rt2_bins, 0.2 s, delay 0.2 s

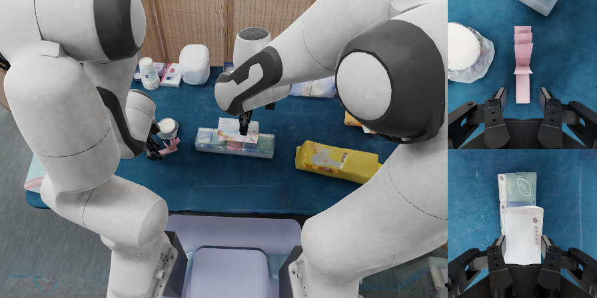R 393 2 141, 0 2 -100, -100 3 0, 47. L 336 300 25, 17 -30 -94, -86 -51 0, 45. Camera -200 -14 854, 57 8 -82, 12 -99 -1

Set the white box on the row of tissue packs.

0 128 129 125 128 128 128 235 128 128 128 128 128 128 120
